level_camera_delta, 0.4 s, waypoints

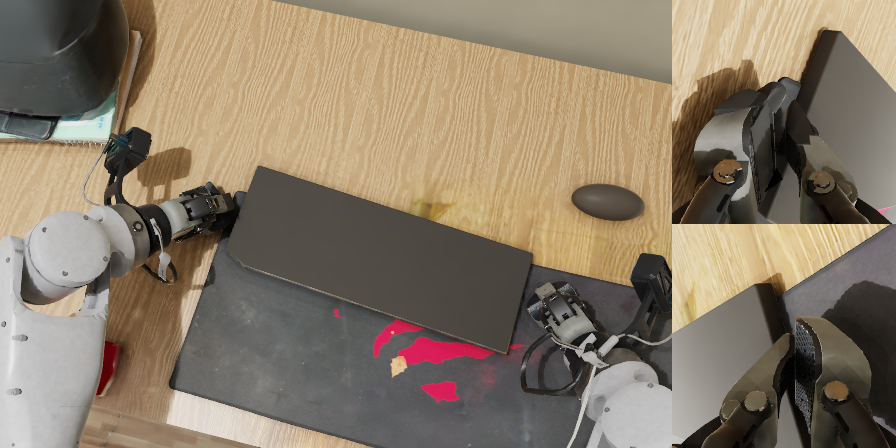R 260 850 160, -18 65 73, 54 69 -48, 0. L -145 852 276, 58 67 47, 69 -71 16, 0. Camera 873, 0 96 28, 100 0 0

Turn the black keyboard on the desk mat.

R499507500499499501500 L500506499500500500500
